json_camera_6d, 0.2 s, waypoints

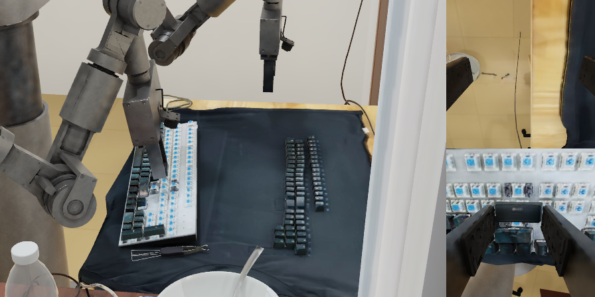R -116 30 1331, 15 85 50, 2 50 -87, 40. L 111 -168 1750, -1 89 46, -11 46 -88, 94. Camera 713, 0 -89 -46
{"right": {"position": [-0.116, 0.030, 1.331], "rotation": [0.988, -0.144, -0.057, 0.023, 0.501, -0.865], "gripper": 0.040}, "left": {"position": [0.111, -0.168, 1.750], "rotation": [0.994, 0.055, -0.095, -0.110, 0.459, -0.882], "gripper": 0.094}}

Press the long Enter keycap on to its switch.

{"right": {"position": [-0.140, 0.038, 1.338], "rotation": [0.986, -0.161, -0.052, 0.035, 0.500, -0.865], "gripper": 0.035}, "left": {"position": [0.110, -0.166, 1.751], "rotation": [0.994, 0.054, -0.096, -0.110, 0.459, -0.882], "gripper": 0.094}}
